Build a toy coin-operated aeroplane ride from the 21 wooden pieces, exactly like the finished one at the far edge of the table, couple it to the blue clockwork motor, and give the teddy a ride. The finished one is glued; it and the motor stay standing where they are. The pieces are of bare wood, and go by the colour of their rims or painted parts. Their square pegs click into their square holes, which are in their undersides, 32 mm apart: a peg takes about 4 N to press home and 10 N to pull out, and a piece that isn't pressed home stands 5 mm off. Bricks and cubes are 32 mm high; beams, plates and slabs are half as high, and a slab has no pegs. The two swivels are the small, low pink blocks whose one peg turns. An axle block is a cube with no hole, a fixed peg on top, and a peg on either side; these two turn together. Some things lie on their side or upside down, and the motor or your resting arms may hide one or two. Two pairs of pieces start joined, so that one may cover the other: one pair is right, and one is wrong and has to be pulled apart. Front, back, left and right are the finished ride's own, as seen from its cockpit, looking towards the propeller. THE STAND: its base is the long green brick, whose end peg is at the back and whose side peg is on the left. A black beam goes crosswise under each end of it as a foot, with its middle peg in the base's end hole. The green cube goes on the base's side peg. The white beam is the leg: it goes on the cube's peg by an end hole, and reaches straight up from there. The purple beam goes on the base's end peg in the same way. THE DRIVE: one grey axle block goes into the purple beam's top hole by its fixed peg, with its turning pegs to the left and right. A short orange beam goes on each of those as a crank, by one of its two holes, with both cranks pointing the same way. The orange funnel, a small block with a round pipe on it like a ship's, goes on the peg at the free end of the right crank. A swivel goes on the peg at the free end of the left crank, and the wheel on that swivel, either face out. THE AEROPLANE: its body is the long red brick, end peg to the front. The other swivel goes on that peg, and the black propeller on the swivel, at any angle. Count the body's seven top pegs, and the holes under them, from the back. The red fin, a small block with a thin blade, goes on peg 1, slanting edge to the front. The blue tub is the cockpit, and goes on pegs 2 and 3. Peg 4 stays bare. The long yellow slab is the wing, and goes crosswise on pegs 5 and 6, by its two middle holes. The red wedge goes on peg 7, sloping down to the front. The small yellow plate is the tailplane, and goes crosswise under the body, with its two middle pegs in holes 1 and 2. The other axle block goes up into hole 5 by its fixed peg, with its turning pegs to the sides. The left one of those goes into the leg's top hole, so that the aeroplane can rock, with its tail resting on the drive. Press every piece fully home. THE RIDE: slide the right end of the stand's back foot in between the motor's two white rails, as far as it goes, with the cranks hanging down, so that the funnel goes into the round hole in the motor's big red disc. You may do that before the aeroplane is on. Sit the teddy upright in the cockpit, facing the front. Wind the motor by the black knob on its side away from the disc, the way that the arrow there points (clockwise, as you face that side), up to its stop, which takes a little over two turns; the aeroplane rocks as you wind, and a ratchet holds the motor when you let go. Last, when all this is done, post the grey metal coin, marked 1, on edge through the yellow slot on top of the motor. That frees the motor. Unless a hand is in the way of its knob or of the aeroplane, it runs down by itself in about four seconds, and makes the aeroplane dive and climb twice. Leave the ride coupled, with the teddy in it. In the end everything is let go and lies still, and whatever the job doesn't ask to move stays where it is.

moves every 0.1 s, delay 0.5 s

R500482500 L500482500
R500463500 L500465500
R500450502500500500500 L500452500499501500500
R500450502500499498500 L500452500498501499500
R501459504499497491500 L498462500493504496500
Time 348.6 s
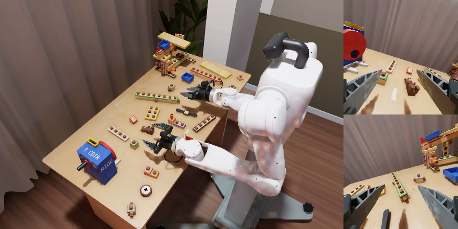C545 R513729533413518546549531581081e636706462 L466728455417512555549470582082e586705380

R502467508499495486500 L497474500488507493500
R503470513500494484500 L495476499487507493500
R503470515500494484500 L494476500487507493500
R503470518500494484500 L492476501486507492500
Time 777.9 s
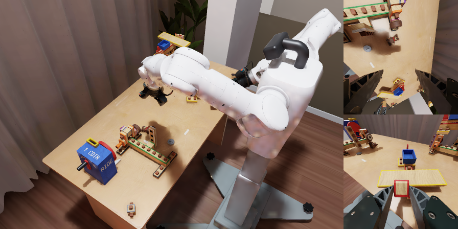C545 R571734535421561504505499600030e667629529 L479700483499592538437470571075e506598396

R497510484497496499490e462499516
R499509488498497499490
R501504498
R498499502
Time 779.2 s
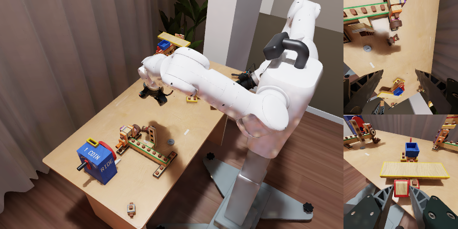C545 R576738533422563501501500600030e646620539 L479700483499592538437470571075e506598396

hold
R494500510
R488501520
R484500526500500501490
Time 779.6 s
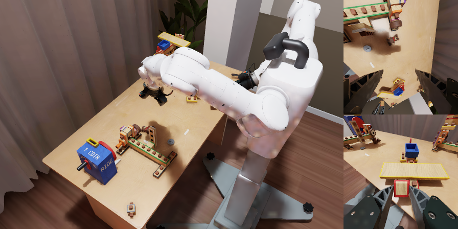C545 R576737534422562501501499600030e646620539 L479700483499592538437470571075e506598396

R484500526
R490503516
R496505505
R501505498
R501502499
hold
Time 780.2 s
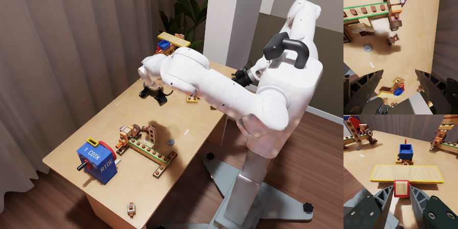C545 R572738541422562500500500600030e647622539 L479700483499592538437470571075e506598396

hold
R500501498499500500490
R500502498
R500503499
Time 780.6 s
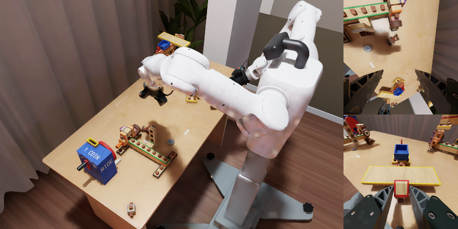C545 R570739544422562501501499600030e649624539 L479700483499592538437470571075e506598396

R500503499
R499502499
R500502499
R500503499
R500503499
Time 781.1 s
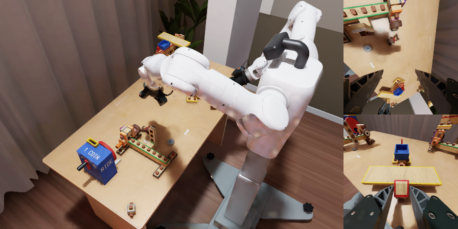C545 R570739544421562501501500600030e649625539 L479700483499592538437470571075e506598396

R499503500
R499503500
R499502500
hold
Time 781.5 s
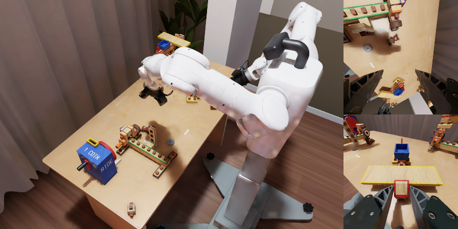C545 R570740544421562501501500600030e650626539 L479700483499592538437470571075e506598396

hold
hold
R500502499
R500503499
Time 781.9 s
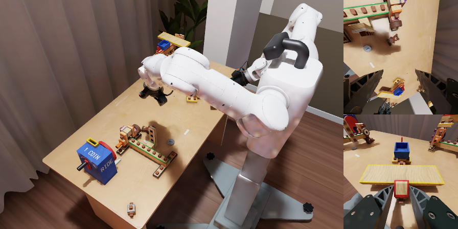C545 R569741544422562501501500600030e651627539 L479700483499592538437470571075e506598396

R500504500
R500505500
R500505499
R501505499
R501503499
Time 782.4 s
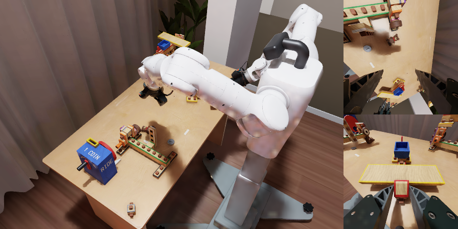C545 R569741544422562501501500600030e651628539 L479700483499592538437470571075e506598396

R502503499
R502503499
R502502499
R503502499
